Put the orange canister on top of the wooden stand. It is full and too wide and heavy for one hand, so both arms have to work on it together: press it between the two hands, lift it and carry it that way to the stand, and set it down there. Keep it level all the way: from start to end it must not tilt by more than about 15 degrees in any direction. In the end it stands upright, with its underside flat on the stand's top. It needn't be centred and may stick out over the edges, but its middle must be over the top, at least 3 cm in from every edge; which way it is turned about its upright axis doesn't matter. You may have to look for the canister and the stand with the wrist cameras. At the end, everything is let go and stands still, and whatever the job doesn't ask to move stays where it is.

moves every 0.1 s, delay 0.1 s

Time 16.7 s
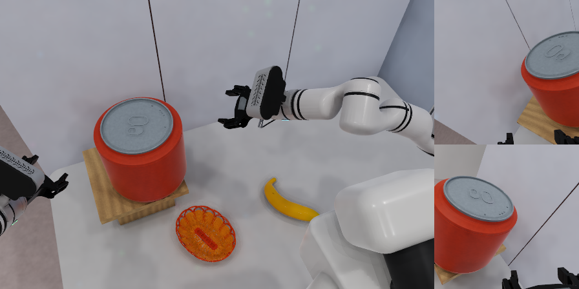C553 R500662402435557551527455585062e603639363 L411662360503557582582546465061e445635259

hold
hold
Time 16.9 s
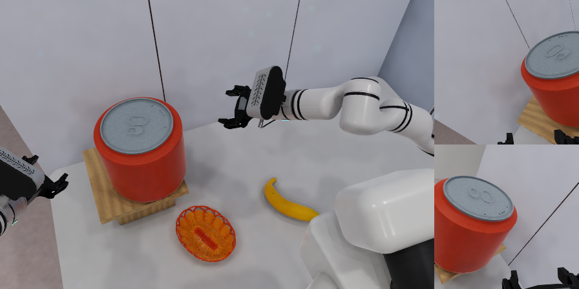C553 R501662402435557551527455585062e603639362 L411662360503557582582546465061e445635259

hold
hold
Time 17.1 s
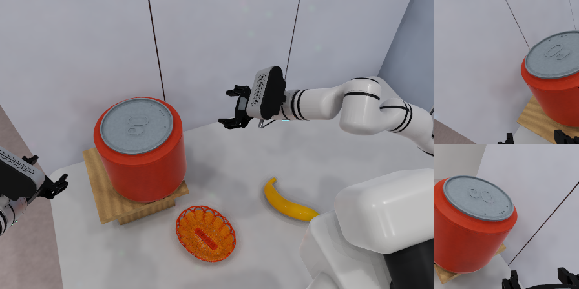C553 R501662402435557551527455585062e603640362 L411662360503557582582546465061e445635259

hold
hold
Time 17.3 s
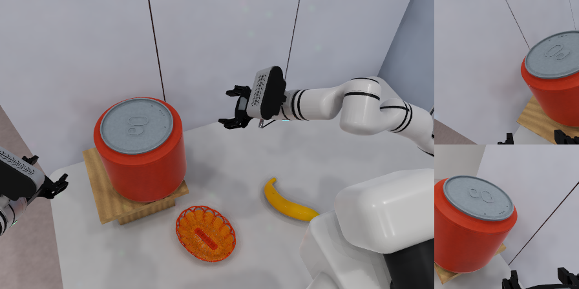C553 R501662402435557551527455585062e603640362 L411662360503557582582546465061e445635259

hold
hold
